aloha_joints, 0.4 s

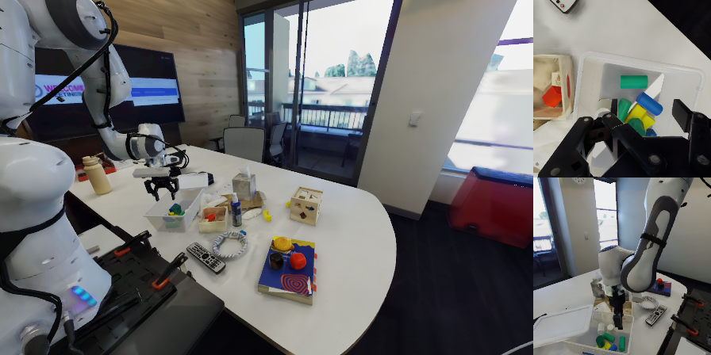R joints 26 25 5 -135 -7 154 0, 401 257 174, -9 -6 -99, -60 80 0, 68. Camera -7 -537 643, 78 45 -43, 50 -87 -1
[0.459, 0.434, 0.091, -2.364, -0.125, 2.686, -0.006, 0.78]

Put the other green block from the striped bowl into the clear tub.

[0.459, 0.427, 0.092, -2.368, -0.121, 2.681, -0.008, 0.79]
